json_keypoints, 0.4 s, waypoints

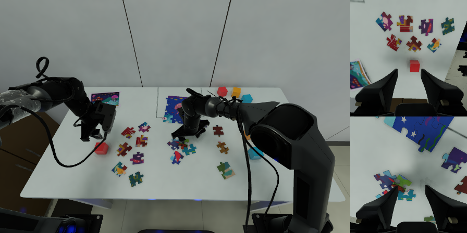R 327 -60 31, -2 -1 -100, 40 -92 0, 66. L 310 288 127, -1 0 -100, -100 -2 1, 56. Camera 9 0 617, 60 1 -80, 0 -100 -1
{"right": {"points": [329.8, -58.5, 150.7, 309.7, -20.6, 30.7, 344.1, -99.2, 30.8]}, "left": {"points": [312.0, 287.9, 247.2, 272.3, 287.0, 127.7, 348.6, 288.5, 126.8]}}

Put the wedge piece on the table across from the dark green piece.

{"right": {"points": [246.7, -1.6, 153.0, 213.2, 22.5, 32.5, 281.1, -29.3, 33.5]}, "left": {"points": [311.9, 287.8, 247.0, 272.4, 286.8, 127.5, 348.3, 288.3, 126.5]}}
